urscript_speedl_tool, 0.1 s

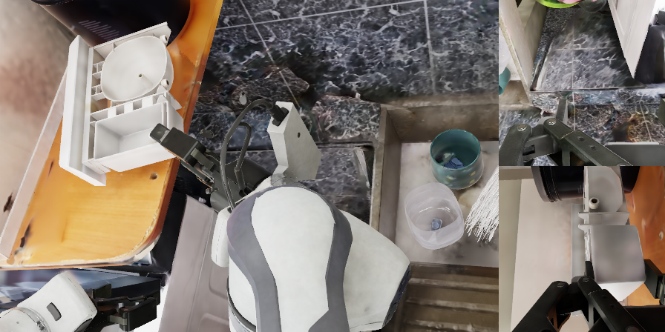R -304 471 317, -76 -5 64, -3 100 4, 52. L -448 629 161, 8 89 45, -98 -2 19, 88. Camera 1218, -33 83 46, 93 37 0

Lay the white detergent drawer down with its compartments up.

speedl(in_tool([-0.021, 0.049, 0.012, 0.01, 0.01, 0.09]), a=5) # right
rq_move(223) # right
speedl(in_tool([0.000, 0.000, 0.000, 0.00, 0.00, 0.00]), a=5) # left
rq_move(0) # left
